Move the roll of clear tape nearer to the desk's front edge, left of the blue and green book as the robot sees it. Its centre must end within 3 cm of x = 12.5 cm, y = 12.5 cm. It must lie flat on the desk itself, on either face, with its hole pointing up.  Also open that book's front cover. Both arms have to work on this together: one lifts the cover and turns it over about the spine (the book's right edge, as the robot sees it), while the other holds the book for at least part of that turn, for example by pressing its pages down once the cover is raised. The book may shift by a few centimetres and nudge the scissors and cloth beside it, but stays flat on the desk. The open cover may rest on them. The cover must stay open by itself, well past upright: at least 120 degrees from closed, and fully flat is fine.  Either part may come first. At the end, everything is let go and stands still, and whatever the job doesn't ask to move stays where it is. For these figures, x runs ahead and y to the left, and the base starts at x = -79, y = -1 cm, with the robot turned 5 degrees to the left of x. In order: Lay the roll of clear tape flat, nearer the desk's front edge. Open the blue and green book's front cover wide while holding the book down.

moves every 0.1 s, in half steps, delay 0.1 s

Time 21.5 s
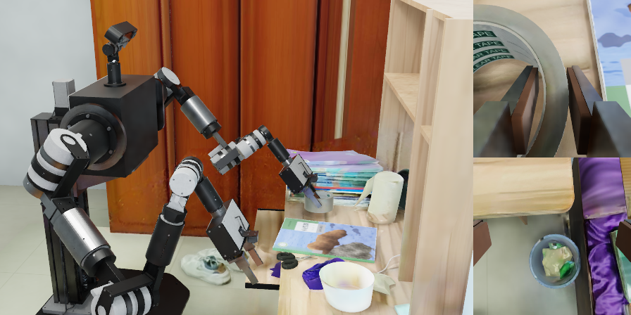C520 R513679544551585491483500401075e443691536 L569696678561576479468499405016e502677765 E500536

L473502499502506500490
L473502499500506500490
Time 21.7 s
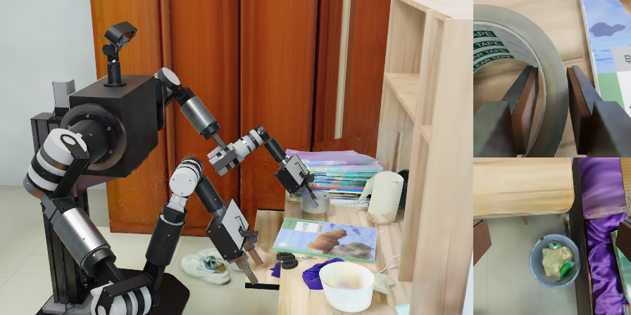C520 R513679544551585491483500401075e443691536 L566696677561576478466500406016e501679765 E500536

L473502499500506500490
L473502499502506500490
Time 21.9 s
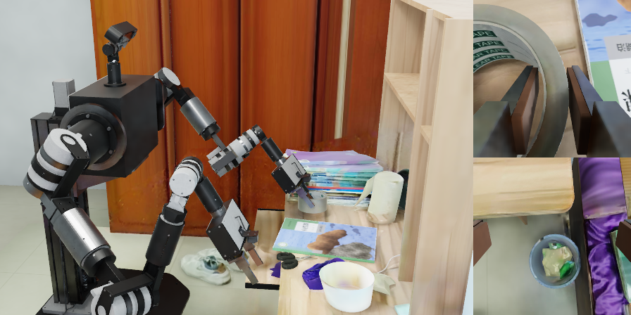C520 R513679544551585491483500401075e443691536 L563696677560576477464500407016e500680766 E500536

L473502497500506500490e483522495
L479506498500506500490e481524497
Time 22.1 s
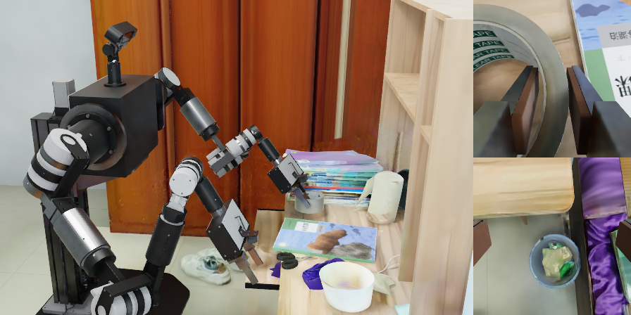C520 R513679544551585491483500401075e443691536 L560696677560576476462500407016e499681766 E500536

L481512497
L487512498
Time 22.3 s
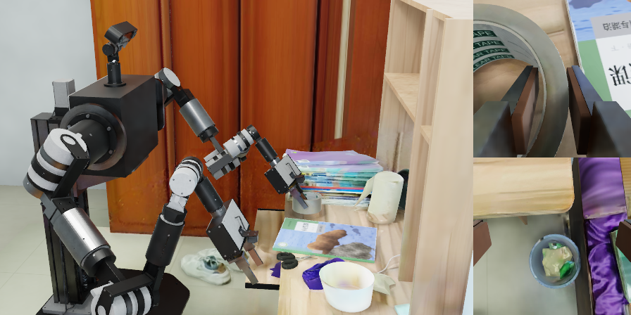C520 R513679544551585491483500401075e443691536 L558697676559576474461500408016e498683765 E500536

L492512499
L496512501
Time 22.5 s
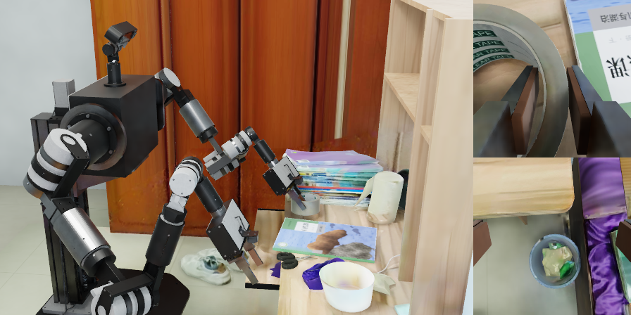C520 R513679544551585491483500401075e443691536 L557698676559576474460500408016e497684765 E500536

L498512500
L498512500e486516498
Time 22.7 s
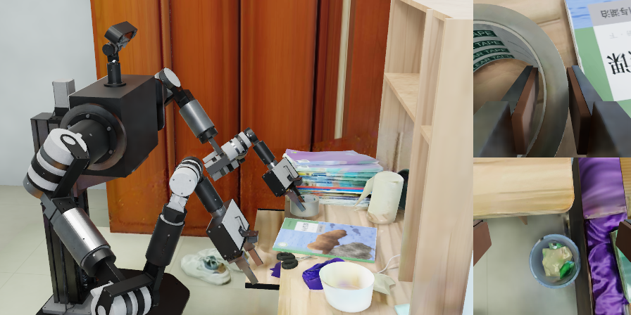C520 R513679544551585491483500401075e443691536 L556699676559576474460500408016e496685766 E500536

L500512500e485518496
L498512500
